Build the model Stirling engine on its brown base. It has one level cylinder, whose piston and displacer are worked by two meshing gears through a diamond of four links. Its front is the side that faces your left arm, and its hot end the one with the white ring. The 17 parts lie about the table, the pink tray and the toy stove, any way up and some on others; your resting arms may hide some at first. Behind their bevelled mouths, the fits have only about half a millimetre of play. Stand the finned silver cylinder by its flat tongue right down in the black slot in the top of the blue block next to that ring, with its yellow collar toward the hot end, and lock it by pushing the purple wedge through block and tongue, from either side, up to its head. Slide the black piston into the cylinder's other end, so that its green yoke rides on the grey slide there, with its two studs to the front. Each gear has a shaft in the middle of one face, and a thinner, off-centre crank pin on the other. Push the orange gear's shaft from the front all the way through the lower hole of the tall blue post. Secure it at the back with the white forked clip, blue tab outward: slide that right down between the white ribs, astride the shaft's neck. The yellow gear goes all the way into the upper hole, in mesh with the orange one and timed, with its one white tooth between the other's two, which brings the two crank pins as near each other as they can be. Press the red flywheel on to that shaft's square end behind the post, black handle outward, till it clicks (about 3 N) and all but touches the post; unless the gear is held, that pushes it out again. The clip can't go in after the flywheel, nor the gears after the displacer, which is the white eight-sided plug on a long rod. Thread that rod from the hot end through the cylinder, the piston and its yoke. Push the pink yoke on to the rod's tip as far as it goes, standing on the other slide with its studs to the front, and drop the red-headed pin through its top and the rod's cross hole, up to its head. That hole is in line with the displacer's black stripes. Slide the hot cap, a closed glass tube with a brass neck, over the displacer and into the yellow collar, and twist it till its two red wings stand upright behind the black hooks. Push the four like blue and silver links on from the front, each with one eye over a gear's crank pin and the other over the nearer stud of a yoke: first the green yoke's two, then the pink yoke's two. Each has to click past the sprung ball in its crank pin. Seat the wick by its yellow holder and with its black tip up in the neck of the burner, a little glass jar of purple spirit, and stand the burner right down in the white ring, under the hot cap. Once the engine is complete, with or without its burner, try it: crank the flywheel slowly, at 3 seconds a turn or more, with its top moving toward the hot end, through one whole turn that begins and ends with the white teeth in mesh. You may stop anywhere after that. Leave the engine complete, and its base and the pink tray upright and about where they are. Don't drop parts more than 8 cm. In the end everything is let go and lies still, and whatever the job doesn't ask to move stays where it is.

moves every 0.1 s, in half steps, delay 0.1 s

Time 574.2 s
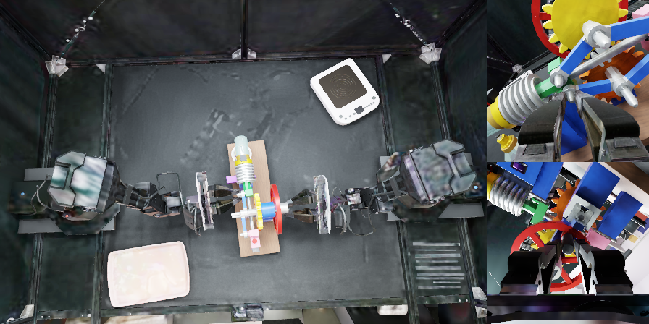C576 R528736276401500485513549414015 L502738285599499514513549414008

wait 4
L498500500
L496500500
L496500500
L494498500
L492500499
L492500499
L492500499
L492498499
L492498497
L494500500
L494500500
L496500500
L500500500
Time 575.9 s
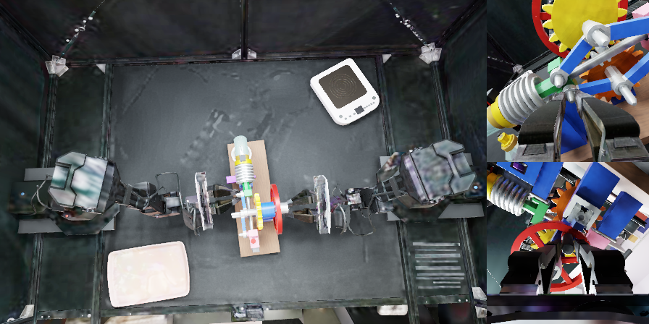C576 R528736276401500485513549414015 L502738285599499514513550414008

hold
hold
hold
L500502500500500500514
L500500500500500500512
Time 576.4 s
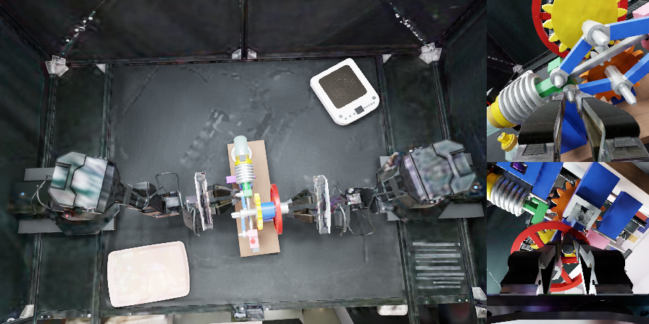C576 R528736276401500485513549414015 L501738285599499514513550414009

L500500500500500500510
hold
hold
L504498498
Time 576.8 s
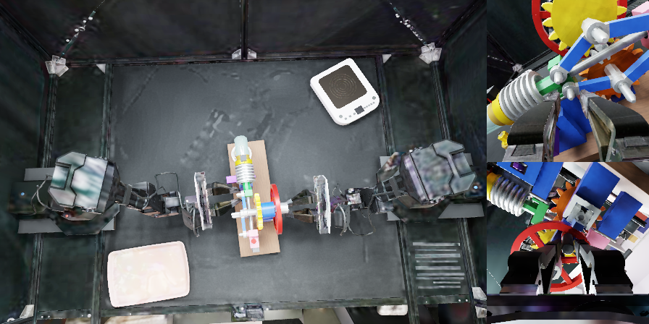C576 R528736276401500485513549414015 L501739285599499514513550414019

L478498497
L458500493
L451498491
L468494492
L474494494
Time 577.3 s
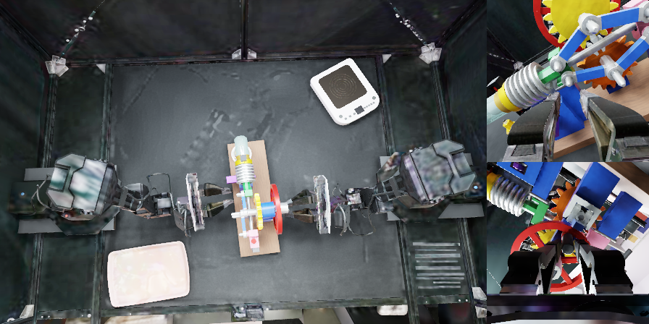C576 R528736276401500485513549414015 L495739285599500514512550415019

L474496496
L472496494
L476496492
L480494495
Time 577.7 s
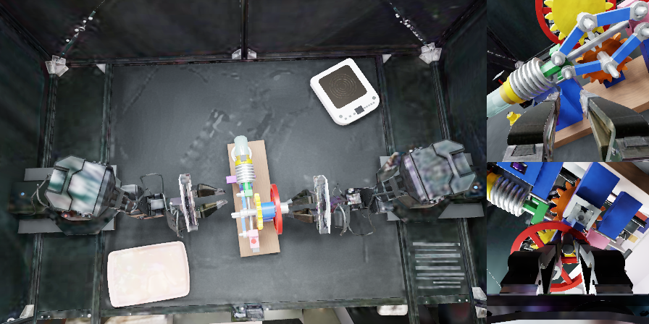C576 R528736276401500485513549414015 L491739284599500514513550415019

L482496497
L480496497
L482496495
L486498495
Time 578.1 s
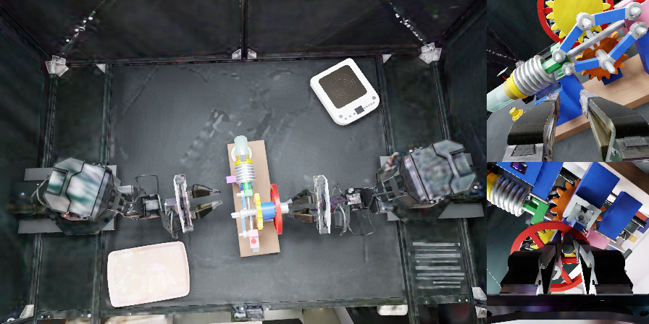C576 R528736276401500485513549414015 L488739284599499514513550415019

L492498497
L496498498
hold
hold
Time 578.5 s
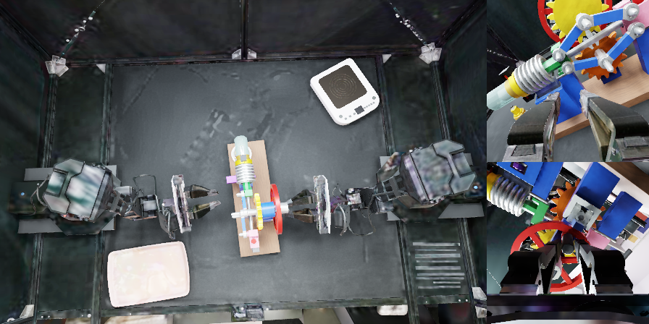C576 R528736276401500485513549414015 L487739283599499514513550414019

hold
hold
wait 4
R500498506
R497498512
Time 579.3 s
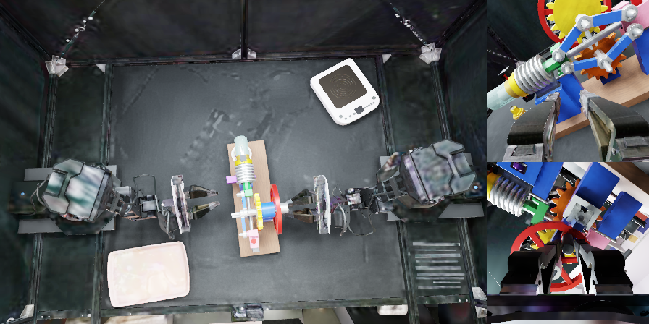C576 R528736276401500485513550414015 L487739283599499514513550414019

R497496516
R497496520
R497496520
R497496516
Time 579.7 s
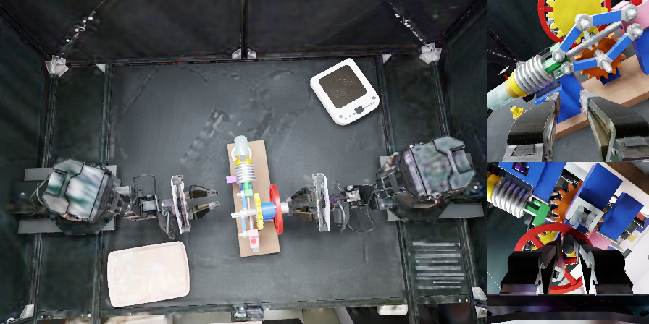C576 R528736277401500484514550414015 L487739283599499514513550414019

R497496512
R499496510
R499498508
R499496508
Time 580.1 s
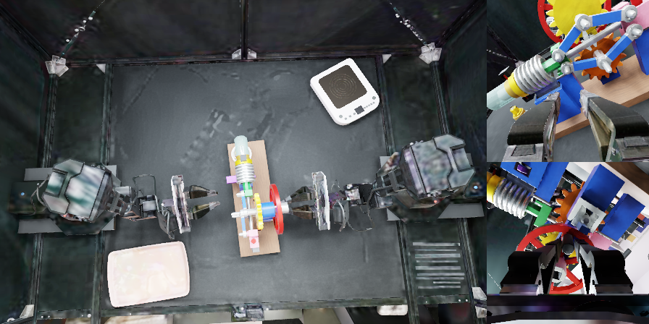C576 R528736278401501484514550414015 L487739283599499514513550414019

R499496510
R499496508
R500498506
R498496504
R498496504
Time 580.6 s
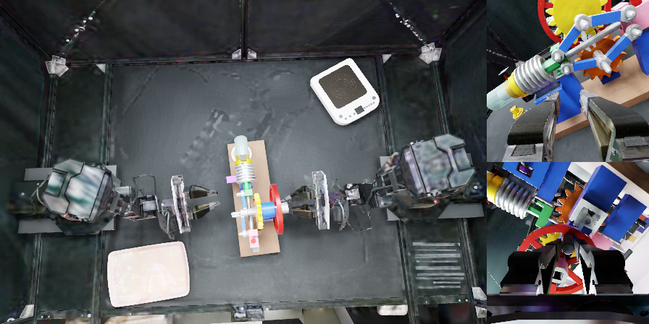C576 R528736278401500485514550414015 L487739283599499514513550414019

R500498498
R501500492
R503502484
R503502478
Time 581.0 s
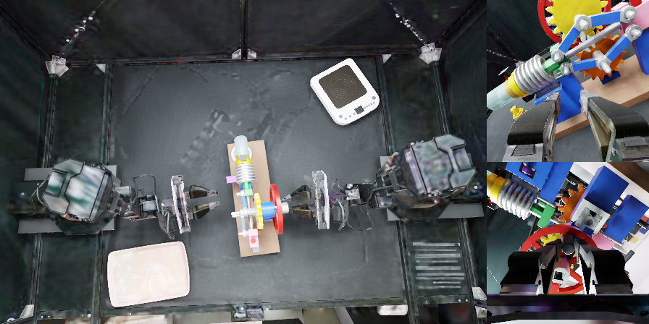C576 R528736279401500486512549414015 L487739283599499514513550414019

R504504474
R502504472
R502502470
R502500468
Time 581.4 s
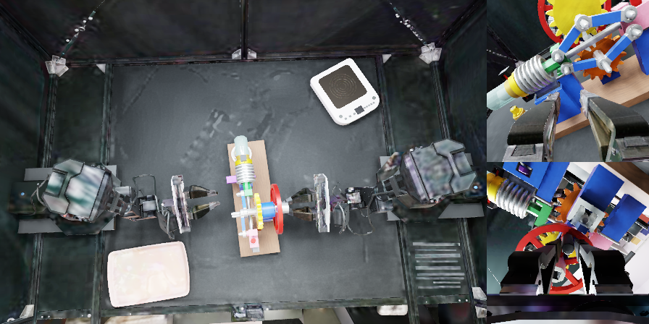C576 R528736277401500488511549414015 L487739283599499514513550414019

R502498468
R502496466
R502494466
R502494470
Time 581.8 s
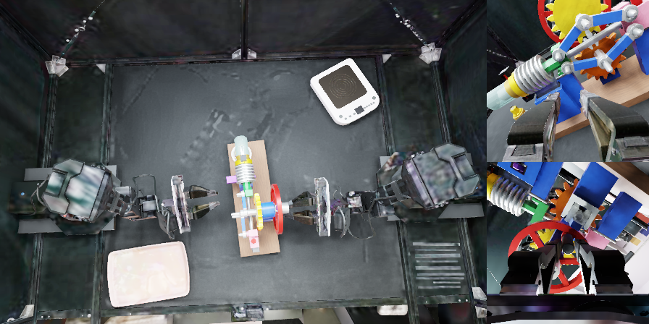C576 R528736275401501488511549414015 L487739283599499514513550414019

R502492470
R502488470
R502486466500494502490
R502486464500494502490
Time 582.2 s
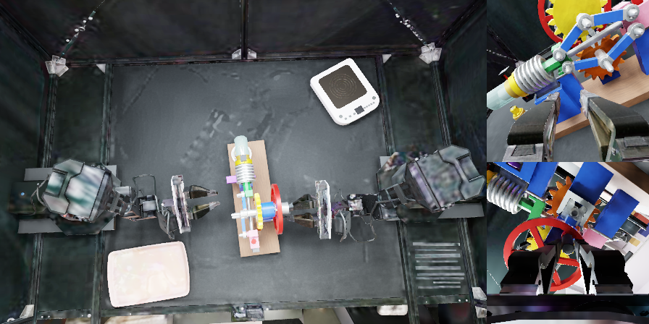C576 R529736273401502489511550414015 L487739283599499514513550414019

R502484464500494504490
R500484472498494504490
R502484472498494504490
R502482472
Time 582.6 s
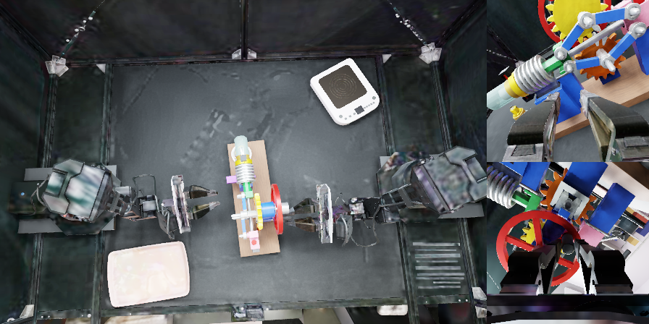C576 R529735270401502488511550414015 L487739283599499514513550414019

R502478472
R500476472498496504490
R500476474
R500478476
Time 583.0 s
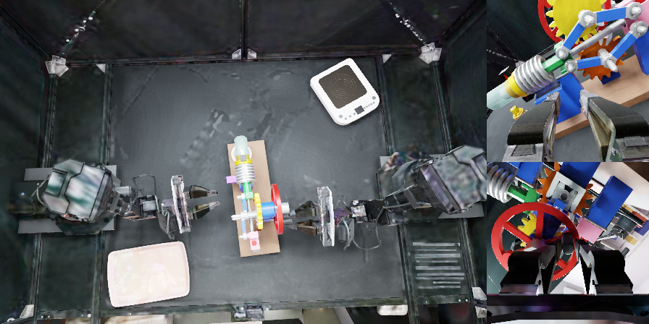C576 R530733268401502487512550414015 L487739283599499514513550414019

R497476480500496504490
R499476482
R499472480498496504490
R499474482
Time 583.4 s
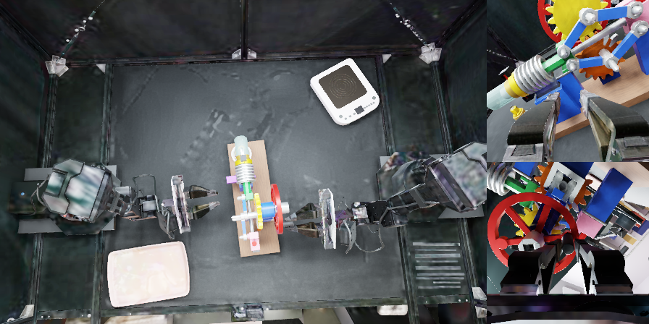C576 R530731266401502487513550414015 L487739283599499514513550414019

R497472484
R497478486
R497476486
R497474488
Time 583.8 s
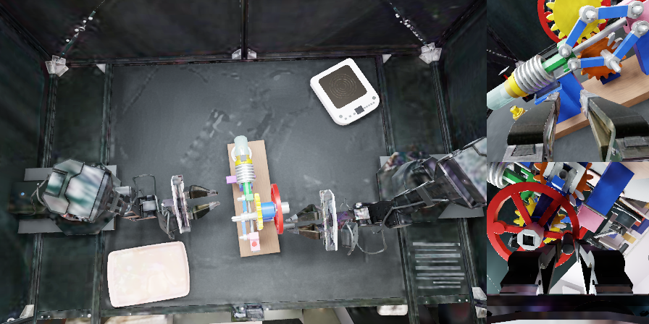C576 R530729265401503486513550414015 L487739283599499514513550414019

R497472488
R495472490
R495472490
R495476492
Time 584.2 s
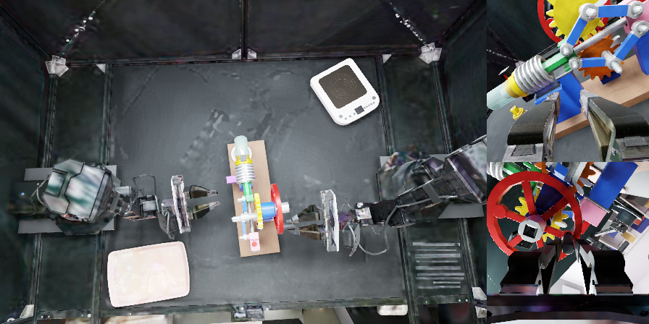C576 R530726264401502486514550414015 L487739283599499514513550414019

R494478494
R496478496
R496474498
R494472498
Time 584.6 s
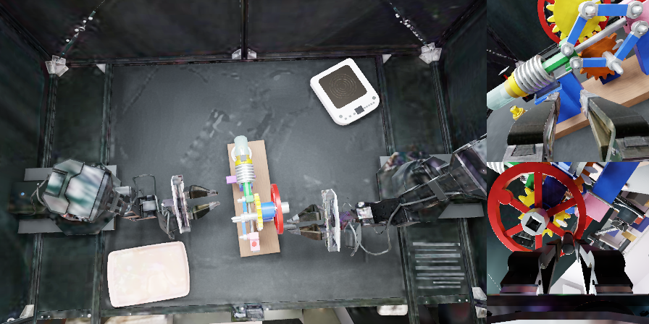C576 R530723265401502486514550414015 L487739283599499514513550414019

R494476500
R494482498
R494482502
R494480504
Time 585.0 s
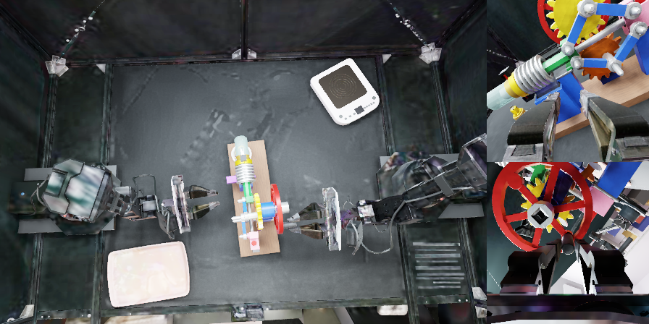C576 R530721265401502485514550414015 L487739283599499514513550414019

R494478506
R494480506
R494480506
R494484504
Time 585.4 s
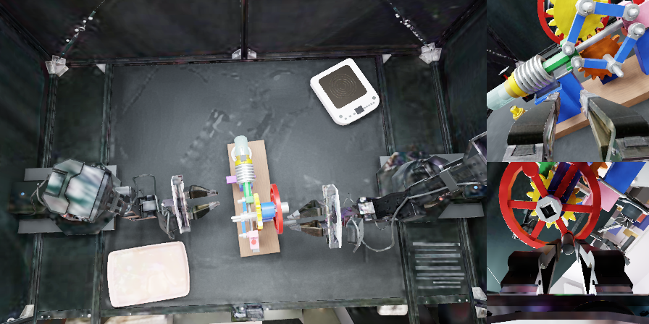C576 R530718267401501485513549414015 L487739283599499514513550414019

R496486504
R494488506
R493486510
R495488510
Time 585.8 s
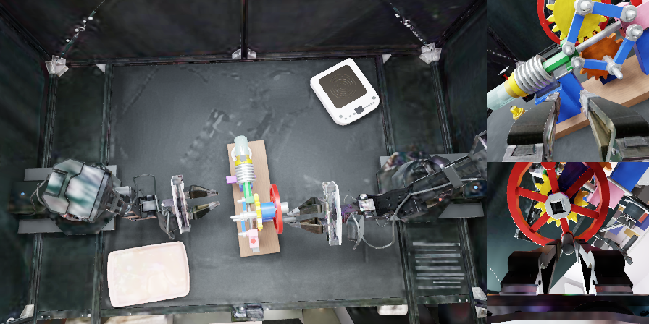C576 R530716268401501486513550414015 L487739283599499514513550414019

R495490510
R496492506
R498492506
R497494510
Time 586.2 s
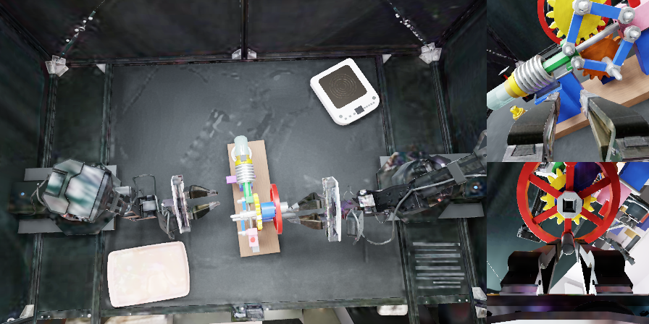C576 R529715271401501486513550414015 L487739283599499514513550414019

R497496512
R497496512
R495496512
R497498508
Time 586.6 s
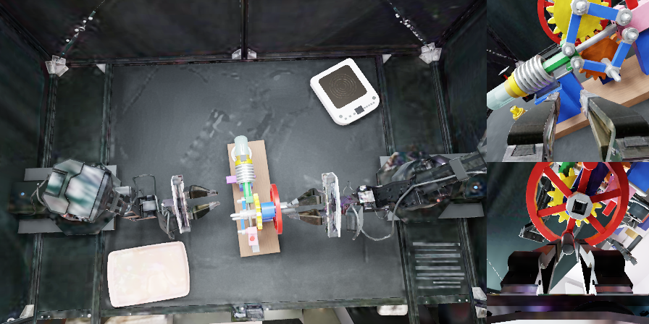C576 R529714273401501486513550414015 L487739283599499514513550414019

R497498508
R495500508
R495502512
R495502514
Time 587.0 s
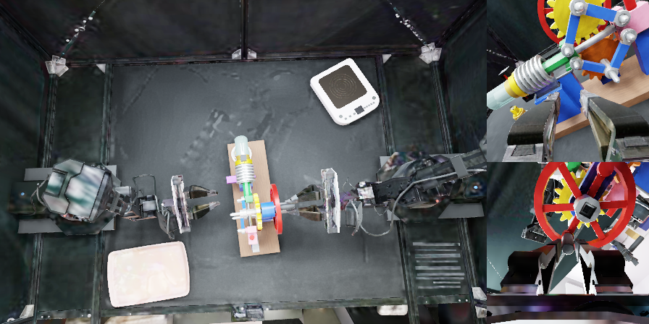C576 R528713275401501486513550414015 L487739283599499514513550414019

R495502514
R495502512
R497504508
R495506508
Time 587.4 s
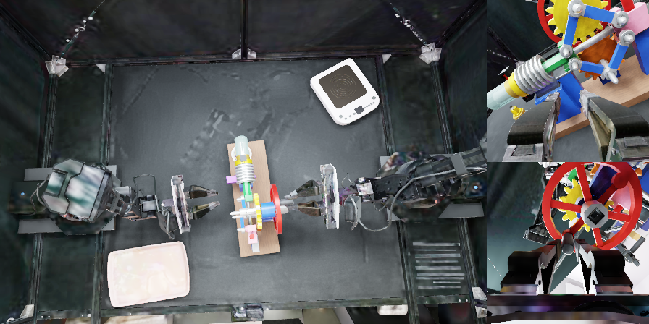C576 R528713278401501486513550414015 L487739283599499514513550414019

R497508512
R497508512
R495506512
R496504506
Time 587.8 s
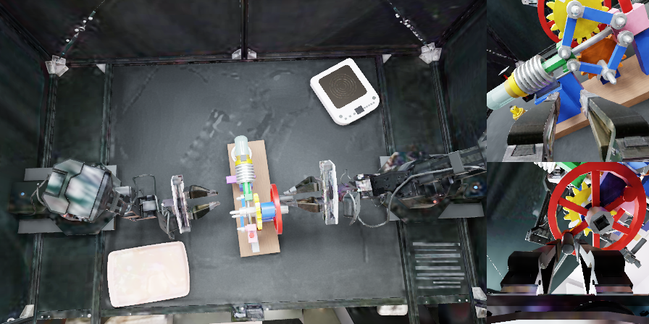C576 R528714280401501486513550414015 L487739283599499514513550414019

R496506506
R495510508
R497512512
R495514514
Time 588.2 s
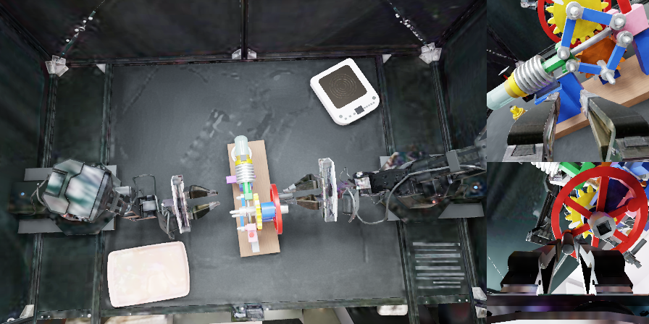C576 R527715282401500485513550415015 L487739283599499514513550414019

R495514512
R495512508
R496512506
R498514506
